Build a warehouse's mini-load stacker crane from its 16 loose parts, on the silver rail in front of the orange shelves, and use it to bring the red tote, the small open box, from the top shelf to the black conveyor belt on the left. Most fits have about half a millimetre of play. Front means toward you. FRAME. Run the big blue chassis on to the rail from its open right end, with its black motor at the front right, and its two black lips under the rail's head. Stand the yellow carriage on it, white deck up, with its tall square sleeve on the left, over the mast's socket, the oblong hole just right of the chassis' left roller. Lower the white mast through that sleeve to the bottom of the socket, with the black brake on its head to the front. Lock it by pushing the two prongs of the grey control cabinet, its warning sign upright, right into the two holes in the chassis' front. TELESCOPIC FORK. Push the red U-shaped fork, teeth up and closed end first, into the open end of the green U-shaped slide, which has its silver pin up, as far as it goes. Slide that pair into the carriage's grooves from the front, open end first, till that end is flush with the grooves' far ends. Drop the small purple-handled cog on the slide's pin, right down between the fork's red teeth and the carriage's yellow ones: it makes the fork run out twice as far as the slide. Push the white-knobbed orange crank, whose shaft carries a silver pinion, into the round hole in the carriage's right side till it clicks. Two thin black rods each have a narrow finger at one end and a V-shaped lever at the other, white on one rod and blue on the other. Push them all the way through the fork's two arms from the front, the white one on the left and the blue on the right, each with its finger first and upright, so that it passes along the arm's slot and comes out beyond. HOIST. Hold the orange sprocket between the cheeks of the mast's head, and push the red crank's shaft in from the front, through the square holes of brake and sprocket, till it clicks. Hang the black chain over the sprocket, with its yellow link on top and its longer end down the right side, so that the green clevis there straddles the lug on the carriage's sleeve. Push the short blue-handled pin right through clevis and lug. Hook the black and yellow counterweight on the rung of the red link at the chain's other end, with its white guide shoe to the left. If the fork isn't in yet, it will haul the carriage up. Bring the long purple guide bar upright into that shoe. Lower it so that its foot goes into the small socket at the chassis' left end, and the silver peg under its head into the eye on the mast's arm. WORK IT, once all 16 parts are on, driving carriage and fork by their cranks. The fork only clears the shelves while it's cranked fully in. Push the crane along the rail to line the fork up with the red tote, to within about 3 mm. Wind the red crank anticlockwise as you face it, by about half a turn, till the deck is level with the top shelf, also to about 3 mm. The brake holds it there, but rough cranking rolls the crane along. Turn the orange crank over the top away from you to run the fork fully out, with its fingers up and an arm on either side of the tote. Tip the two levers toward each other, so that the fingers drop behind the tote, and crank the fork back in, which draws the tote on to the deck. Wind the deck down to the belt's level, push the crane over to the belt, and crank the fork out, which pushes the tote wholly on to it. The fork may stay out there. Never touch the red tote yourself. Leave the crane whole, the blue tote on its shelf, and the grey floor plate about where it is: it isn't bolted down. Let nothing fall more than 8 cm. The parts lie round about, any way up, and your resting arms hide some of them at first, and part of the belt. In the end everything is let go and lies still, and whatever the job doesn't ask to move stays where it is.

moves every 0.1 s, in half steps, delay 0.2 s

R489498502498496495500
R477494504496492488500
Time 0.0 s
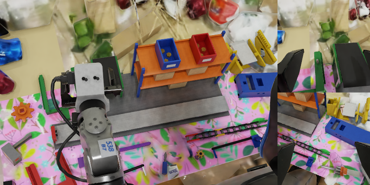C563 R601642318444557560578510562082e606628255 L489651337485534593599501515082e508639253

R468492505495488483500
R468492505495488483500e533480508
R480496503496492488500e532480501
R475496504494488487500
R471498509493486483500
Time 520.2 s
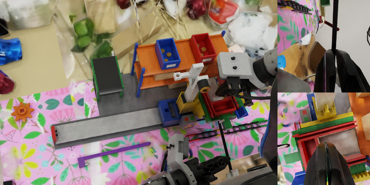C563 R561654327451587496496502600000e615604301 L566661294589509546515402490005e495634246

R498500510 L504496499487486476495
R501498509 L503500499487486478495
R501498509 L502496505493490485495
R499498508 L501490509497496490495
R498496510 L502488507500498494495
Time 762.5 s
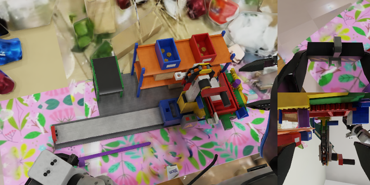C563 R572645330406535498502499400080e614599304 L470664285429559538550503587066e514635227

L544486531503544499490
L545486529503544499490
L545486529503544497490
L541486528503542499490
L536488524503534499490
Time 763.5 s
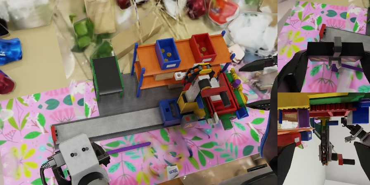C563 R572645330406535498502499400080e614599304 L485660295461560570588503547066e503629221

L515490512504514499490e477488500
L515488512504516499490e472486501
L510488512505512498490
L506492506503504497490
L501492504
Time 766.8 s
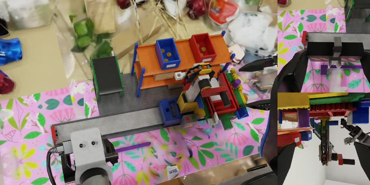C563 R572645330406535498502499400080e614599304 L491658301482560578598503520066e495625223

L544490525500546500490
L542490524498544499490
L539494521498544499490
L539494521498542499490
L539494523498542499490
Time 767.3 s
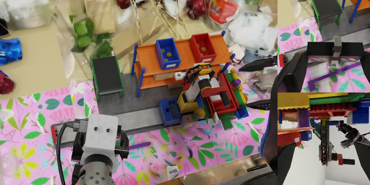C563 R572645330406535498502499400080e614599304 L501655307511560580599503484066e487622229

L537490526500542500490
L534492523497544501490
L535494521497542501490
L535494521497542501490
L535494521497542501490
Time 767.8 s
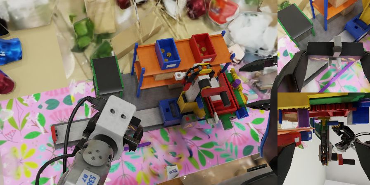C563 R572645330406535498502499400080e614599304 L511652312538560571587502451066e481620239

L532492524499542502490
L532492524500542500490
L532492524500542500490
L534490525500542500490
L535488527500544500490
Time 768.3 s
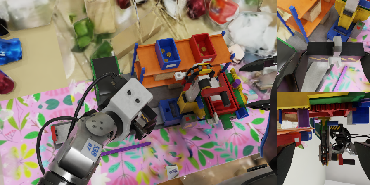C563 R572645330406535498502499400080e614599304 L520651317560561552565501424066e479618252

L531490526499542502490
L525492524499536502490
L516492521502526501490
L512490519503520499490
L510488521503518499490
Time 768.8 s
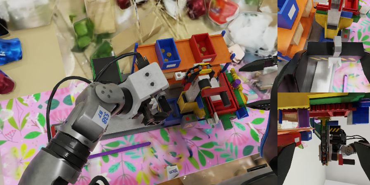C563 R572645330406535498502499400080e614599304 L528650321572562530539500408066e480617264

L511486521504516499490
L509486522504514499490
L506484519504512499490
L506484519504506499490
L507486517
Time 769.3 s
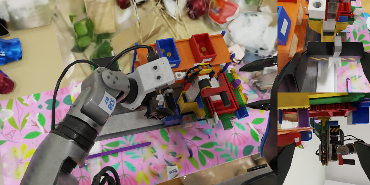C563 R572645330406535498502499400080e614599304 L532649323576562520525500403066e482617270

L505486515
L501486515
L496484516
L498482516
L498482516
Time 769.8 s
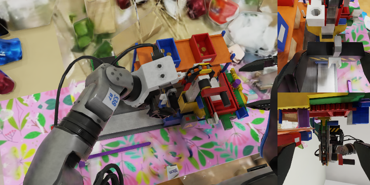C563 R572645330406535498502499400080e614599304 L533650323576562518524499403066e483617272

L496482516
L496484516
L498484516
L496484516
L496484516
L496482516505498498490
L496482516
L496482516505498498490
L499482515505498498490
L498482516505498498490
L499482515505498498490
L497482514505498498490
L497482514505498498490
L497484514505498498490
L497484514505498498490
L497482514505498498490
L497484514505496498490
L497484514505496498490
L497484514505498498490
L497484514
L497484514
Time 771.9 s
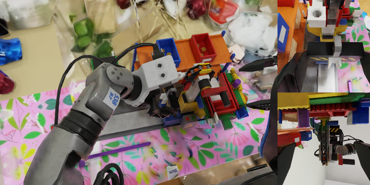C563 R572645330406535498502499400080e614599304 L533650323576562518523500403066e484617272

L497484514505496498490
L497484514505496498490
L497484514
L497484514
L497484514
L497484514
L497484514
L497484514
L497484514
L498488510
L498494506
L499496504
L499496504
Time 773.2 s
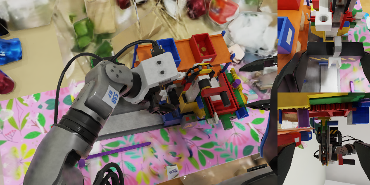C563 R572645330406535498502499400080e614599304 L533648324576562520525501403066e484617272

L503494503
L505494504501502496490
L507494505502502494490
L509492505503502492490
L509492503502500494490
L508494503
L506496502
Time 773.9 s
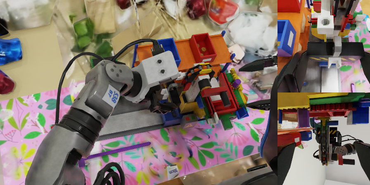C563 R572645330406535498502499400080e614599304 L534648325578559520524501403066e484617272

L506498502
L508498503
L508498503
L504498501
hold
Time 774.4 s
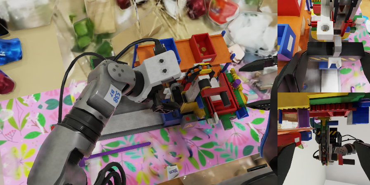C563 R572645330406535498502499400080e614599304 L535648325578559520524501403066e485618273

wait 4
L504498501
L504498499
L504500499
L505500498
L504502499
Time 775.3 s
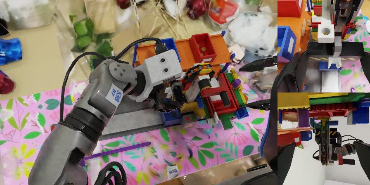C563 R572645330406535498502499400080e614599304 L536647325578559521525501403066e485618273

L505502498
L507502498
L508502501
L510502502
L510502502
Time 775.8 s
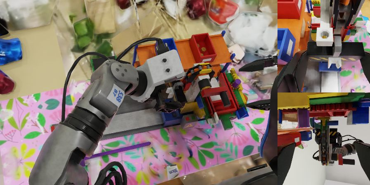C563 R572645330406535498502499400080e614599304 L537647325578558521525501403066e485618273

L510502502
L509502503
L510502502
L510502502
L508502503
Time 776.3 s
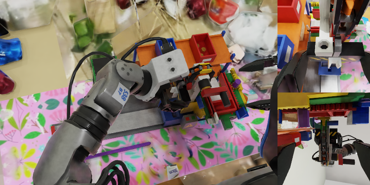C563 R572645330406535498502499400080e614599304 L539647326579558520524501403066e486618274

L509502503
L506502502
L500504500
hold
hold
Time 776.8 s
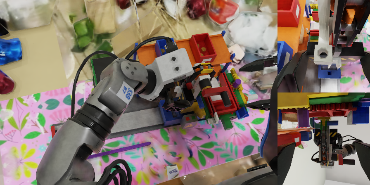C563 R572645330406535498502499400080e614599304 L541647326579558520525501403066e487618275

hold
hold
hold
hold
hold
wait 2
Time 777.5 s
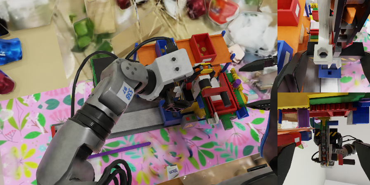C563 R572645330406535498502499400080e614599304 L540647326578559520524501403066e487618275

hold
L500504500
L500504500
L500504500
L500506500
L500506500
L500506500
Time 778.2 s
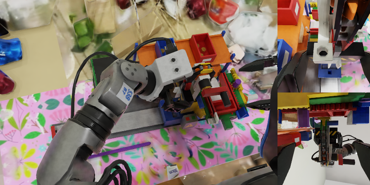C563 R572645330406535498502499400080e614599304 L540648326578559521524501403066e487619275

L500506500
L500508500
L498508499
L499508497
L499508497
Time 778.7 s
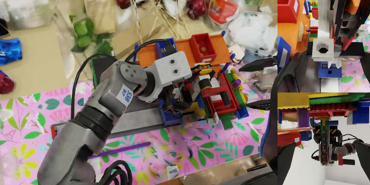C563 R572645330406535498502499400080e614599304 L540649326578558521524501403066e487619275

L499508497
L498508499
L499510497
L499510497
L499510497
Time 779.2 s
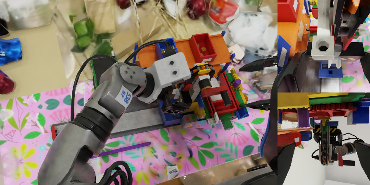C563 R572645330406535498502499400080e614599304 L540650326579558521524502403066e487620274

L499510497
L499510497
L497510497
L497510497
L495510496
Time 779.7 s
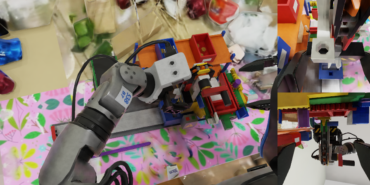C563 R572645330406535498502499400080e614599304 L541650327579557521524503403066e488620275

L495510496
L497508497
L497508497
L495510496
L495510496
L495510496
L497510497
L498508495
L497508497
L495508496
L497508497
L497508497
L497508497
L497508497
L497508497
L497508497
L497508497
L497504497
L497504497
L499504497
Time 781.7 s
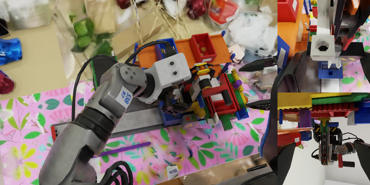C563 R572645330406535498502499400080e614599304 L541650326579558521524502403066e488620275

L499504497
L499504497
L499504497
L499504497
L501500498498502499514
L501498498498502499508
hold
L502494501
L501494503
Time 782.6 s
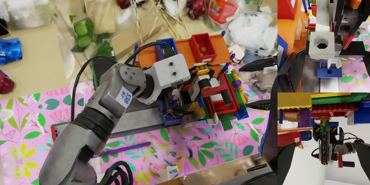C563 R572645330406535498502499400080e614599304 L540651326579558520524500403074e488620275

L501494503
L501494503
L501494503
L501494503
L501494503
L501496503
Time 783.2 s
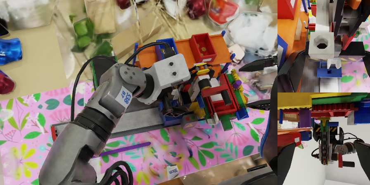C563 R572645330406535498502499400080e614599304 L540651326579558519524500403074e488620275

hold
hold
hold
hold
hold
hold
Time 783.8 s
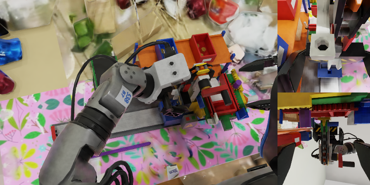C563 R572645330406535498502499400080e614599304 L540651326579558520524501403074e488620275

hold
hold
hold
hold
hold
hold
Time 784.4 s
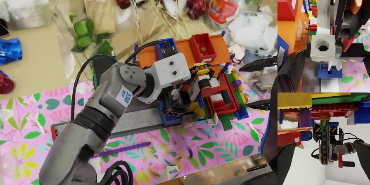C563 R572645330406535498502499400080e614599304 L540651326579558520524501403074e488619275

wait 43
L494494498
L489490496
L488486493
L488486493
L482480491
L474476489
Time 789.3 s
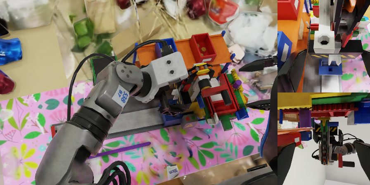C563 R572645330406535498502499400080e614599304 L538649326579558520524502403074e486618274

L472472488
L473470486
L460492475497500509500
L447512464493498519500
L439526457490498526467
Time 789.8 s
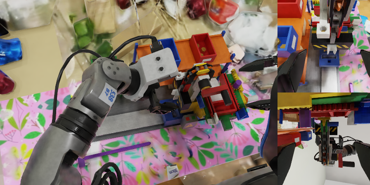C563 R572645330406535498502499400080e614599304 L531644323578560520524502403074e482615270

L437530456492498529467
L442530460492500527481
L441532457490500528500
L437534458490500528500
L438532459490498526500
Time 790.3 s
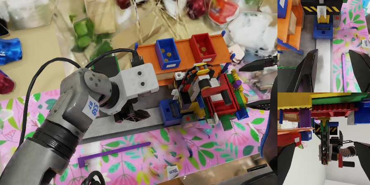C563 R572645330406535498502499400080e614599304 L518649315564575518525502403042e476610263

L438532459492498527500
L437532456492500529500
L440532459492500529500
L438532459490500528500
L437532458490500526500
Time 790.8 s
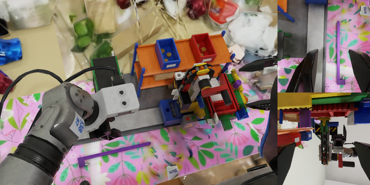C563 R572645330406535498502499400080e614599304 L503655306547587514526501403042e473605257

L438530459490498526500
L460520470494500517500
L464518476496500516500
L466518477495498515500
L464518476495498515500
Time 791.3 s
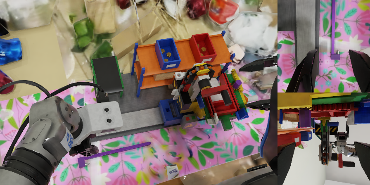C563 R572645330406535498502499400080e614599304 L493659300533594509525501403042e472602252

L470516478495498513500
L471514479496498511500
L476514483496498511500
L478512484495498509500
L479512482495498509500
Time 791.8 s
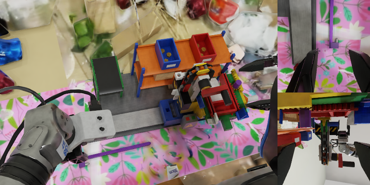C563 R572645330406535498502499400080e614599304 L488661297525596508525502403042e471600251

L477512481495498509500
L478512484495498509500
L483508488495498507500
L487508489496498505500
L489506490
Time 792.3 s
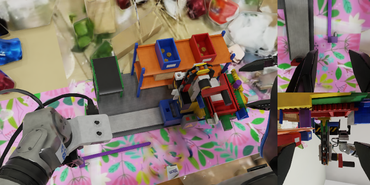C563 R572645330406535498502499400080e614599304 L486662295522597507525501403042e471600250

L489506490
L489506490
L489506490
L489506490
L489506490
L492504493
L495502496
hold
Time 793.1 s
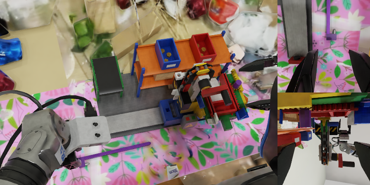C563 R572645330406535498502499400080e614599304 L485663294520598506525500403042e471600250

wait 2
L500522500
L504542501
L506554502
L506548502
L502536501499500504500
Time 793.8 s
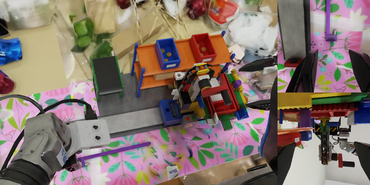C563 R572645330406535498502499400080e614599304 L486668294520598505526500403042e472603251

L502528501
L504526499
L502516501
L502516501
L504516501
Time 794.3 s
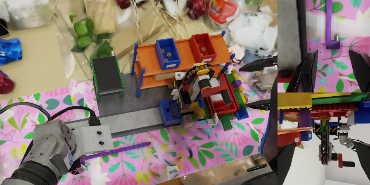C563 R572645330406535498502499400080e614599304 L486675294519598505526500403042e473608252

L506516500
L504514499
L504512499
L506512500
L506512500
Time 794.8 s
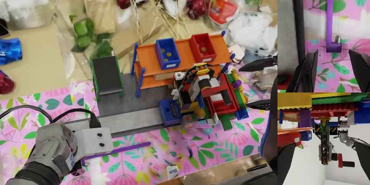C563 R572645330406535498502499400080e614599304 L486678295518598505526500404042e474610253

L506510500
L504506499
L504502499
L504500499
L504500499
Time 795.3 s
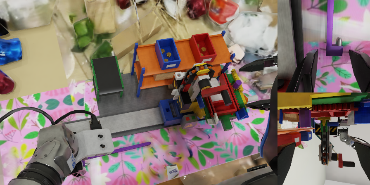C563 R572645330406535498502499400080e614599304 L487679294518598505526500404042e474611253

L504500499
L504500499
L504500499
L504500499
L504500499
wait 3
L502502501501500498468
L502502501501500498468
L502500501500500500481
L499500502500500500489
L499500502500500500489
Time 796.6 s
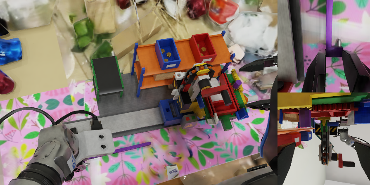C563 R572645330406535498502499400080e614599304 L487679294519598505525500403021e474611253

L499500502500500500489
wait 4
L499490502
L500480500
L502456501
L502438505
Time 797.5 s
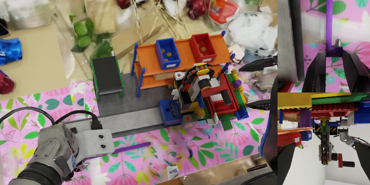C563 R572645330406535498502499400080e614599304 L487679294518598504525500403021e474609252

L495438509514500509490
L488446510525502520490
L489456513533504527490
L494460517535506527490
L494462521536508530490
